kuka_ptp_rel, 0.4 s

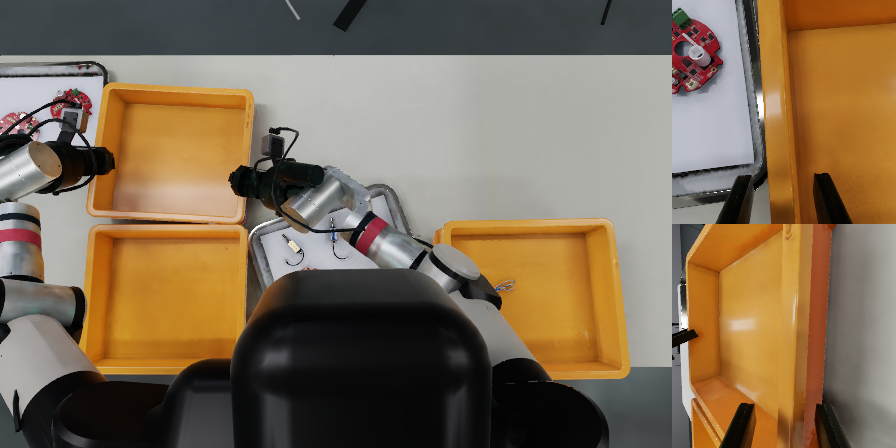R joints -63 -3 44 -53 -46 33 -42, 402 188 70, 30 67 -68, -4 -70 -71, 40. L joints -48 57 -15 -39 74 49 120, 460 511 65, 42 -3 -91, -6 -100 0, 40. Camera 163 -9 998, 15 0 -99, -1 -100 0

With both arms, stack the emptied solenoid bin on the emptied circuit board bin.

R: PTP_REL {A1 -1.45, A2 1.02, A3 0.60, A4 3.48, A5 -2.18, A6 -1.63, A7 -1.71}
R: GRIP(0.0)
L: PTP_REL {A1 -1.74, A2 -1.13, A3 -0.03, A4 3.52, A5 0.27, A6 -0.69, A7 2.38}
L: GRIP(0.0)
